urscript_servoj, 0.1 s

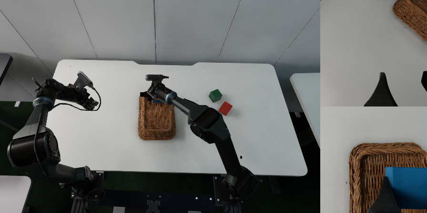R joints 45 132 -108 -24 54 54, 427 16 105, 42 1 -91, 2 -100 0, 49. L joints 17 86 -60 -30 56 74, 337 314 211, 35 -32 -88, -69 -72 -1, 56. Camera -104 -11 970, 48 1 -88, 3 -100 0
servoj([0.7904, 2.3095, -1.8833, -0.4225, 0.9368, 0.9419]) # right
rq_move(129) # right
servoj([0.2973, 1.5007, -1.0514, -0.5236, 0.9765, 1.2952]) # left
rq_move(108) # left

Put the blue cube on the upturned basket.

servoj([0.8024, 2.3028, -1.8931, -0.4288, 0.9403, 0.9463]) # right
rq_move(166) # right
